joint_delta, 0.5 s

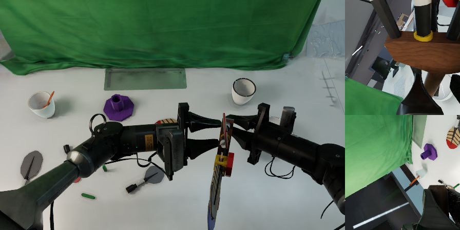R joints -1 75 -44 82 39 11, 335 -137 242, 60 71 -36, -55 4 -83, 22. L joints -33 98 -65 74 -57 0, 290 -87 279, 11 -99 -7, -55 0 -84, 41. Camera 12 15 824, 51 -2 -86, -1 -100 2

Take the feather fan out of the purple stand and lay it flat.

R555532481442490385478 L595444472584485388499
